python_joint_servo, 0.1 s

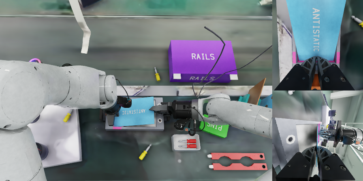R joints 15 -33 -61 -106 -38 -22 -38, 347 -65 73, 10 94 -34, -1 34 94, 3. L joints 133 88 -109 -114 -99 10 -20, 336 74 40, 0 -14 -99, -100 -1 0, 0. Camera 96 -2 859, 38 0 -92, 1 -100 1
right.servo_j([0.259, -0.568, -1.066, -1.853, -0.663, -0.382, -0.658])
right.gripper.move(0.003)
left.servo_j([2.325, 1.530, -1.894, -1.991, -1.720, 0.182, -0.344])
left.gripper.move(0.000)

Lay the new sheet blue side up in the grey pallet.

right.servo_j([0.258, -0.573, -1.066, -1.847, -0.667, -0.388, -0.665])
right.gripper.move(0.016)
left.servo_j([2.326, 1.531, -1.893, -1.991, -1.718, 0.181, -0.342])
